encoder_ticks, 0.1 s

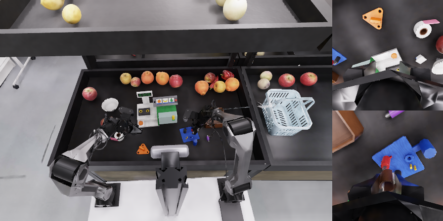R joints 14 115 -63 19 32 -67, 365 -165 90, 18 21 -96, -90 42 -8, 27. L joints -21 86 -48 -1 35 0, 304 180 202, 38 -15 -91, 35 94 -1, 49. Camera -160 -4 1084, 54 0 -84, -3 -100 -2
2211,3357,1337,2269,2409,1288,27,1806,3021,1499,2039,2449,2047,49

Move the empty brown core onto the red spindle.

2206,3361,1343,2281,2381,1284,0,1806,3021,1499,2039,2449,2047,49
